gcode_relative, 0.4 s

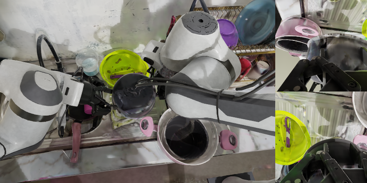R 403 -90 235, 10 8 -99, -99 -13 -10, 45. L 384 70 220, 4 -73 -68, 98 14 -10, 66. Camera 117 53 809, 44 -11 -89, -13 -99 6

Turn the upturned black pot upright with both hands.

T1 G91 G1 X-37.3 Y7.3 Z21.3 A17.5 B8.1 C-2.1 S44.3
T2 G91 G1 X-21.5 Y21.6 Z19.0 A-9.3 B5.3 C-3.3 S66.0
